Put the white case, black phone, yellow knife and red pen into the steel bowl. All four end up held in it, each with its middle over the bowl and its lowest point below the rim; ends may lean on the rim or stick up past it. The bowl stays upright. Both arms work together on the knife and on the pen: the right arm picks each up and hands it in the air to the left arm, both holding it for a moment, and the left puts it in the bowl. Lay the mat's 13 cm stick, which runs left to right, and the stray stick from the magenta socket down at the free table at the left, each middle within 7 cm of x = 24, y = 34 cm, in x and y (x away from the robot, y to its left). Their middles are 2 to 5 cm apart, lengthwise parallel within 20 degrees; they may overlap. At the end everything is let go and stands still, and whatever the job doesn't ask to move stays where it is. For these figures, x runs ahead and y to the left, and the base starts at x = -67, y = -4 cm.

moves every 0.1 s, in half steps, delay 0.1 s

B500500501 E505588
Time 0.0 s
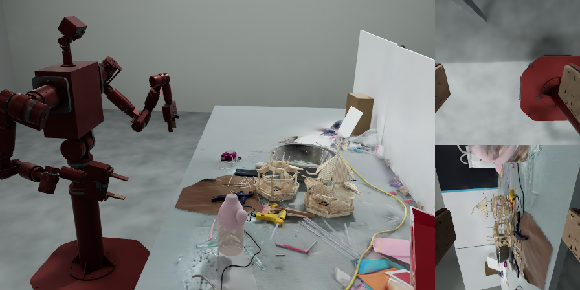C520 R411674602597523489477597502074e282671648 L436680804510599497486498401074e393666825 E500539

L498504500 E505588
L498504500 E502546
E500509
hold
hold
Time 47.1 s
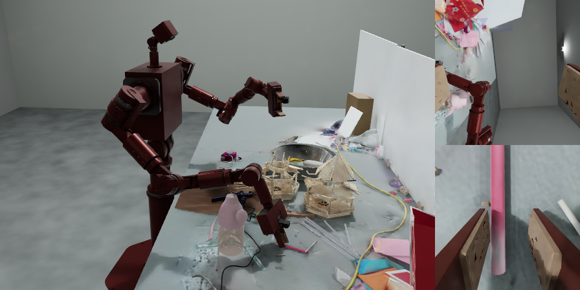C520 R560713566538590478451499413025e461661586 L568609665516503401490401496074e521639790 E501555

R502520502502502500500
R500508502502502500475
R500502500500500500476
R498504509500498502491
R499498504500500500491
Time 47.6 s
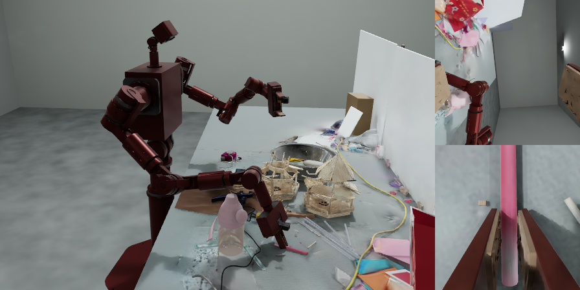C520 R560715565538590478451500413010e461661586 L567609664515503401490401496074e521639790 E501555

R500500500500500500491
R498494502506500509491
R498486502509500517491
R498480502512500518491
R498480502512500518491
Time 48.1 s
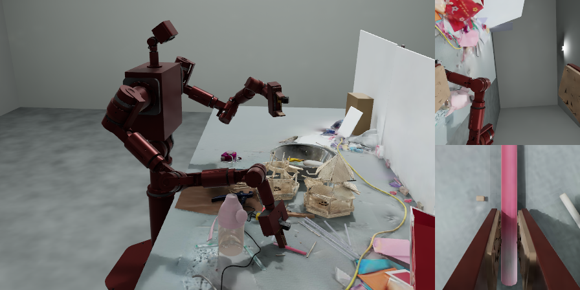C520 R558714565531594482451499413010e466657586 L567609664515503401490401496074e521639790 E501555

R500480502512500520491
R501478504512500520491
R499470504506500511491
R498462502
R495458505
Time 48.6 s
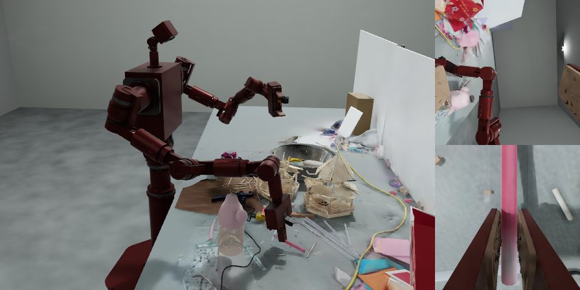C520 R558708567517598490451500413010e476646586 L567609664515503401490401496074e521639790 E501555

R493456505e506496509
R484434515e504498511
R475416527
R485448517
R496488503
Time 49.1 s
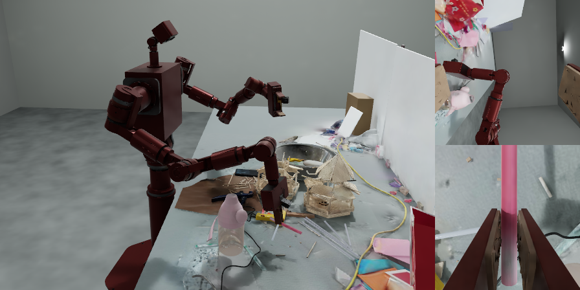C520 R555692570517598490451500413010e476646586 L567609664515503401490401496074e521639790 E501555

hold
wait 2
R510494519506500497491e503498506
R535476569516498485491e506504519
R564446635529494468491e505514538
R576410687543492455491e502522555
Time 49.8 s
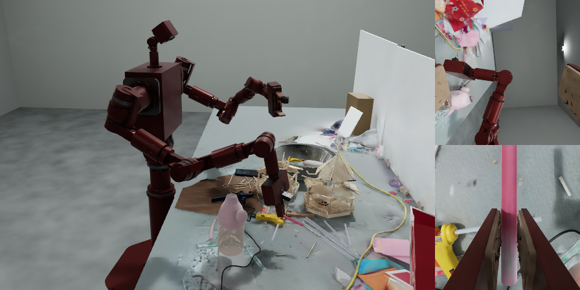C520 R559687580525597498452511413010e476646590 L567609664515503401490401496074e521639790 E501555

R566372722556490449491e500526565
R540338735565490447491e495528574
R507310724572488450491e492526577
R473298696573486456491e490522577
R447304654568486463491e489520571
